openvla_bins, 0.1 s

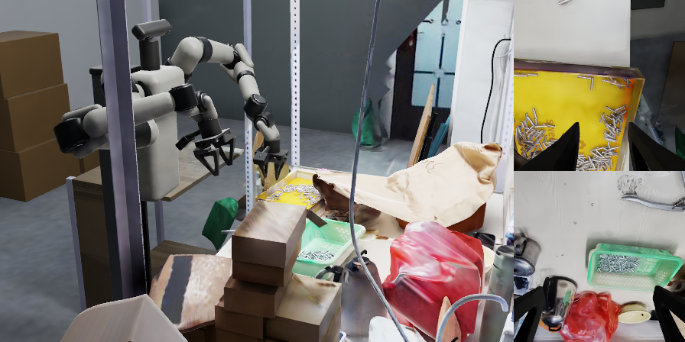R -95 -13 1614, 29 93 22, 35 -31 88, 90. L 49 16 2015, -1 94 35, -91 -15 39, 40. Camera 828, 0 -94 -34

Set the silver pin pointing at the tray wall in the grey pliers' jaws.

128 128 128 128 128 128 253 133 135 134 128 134 129 35
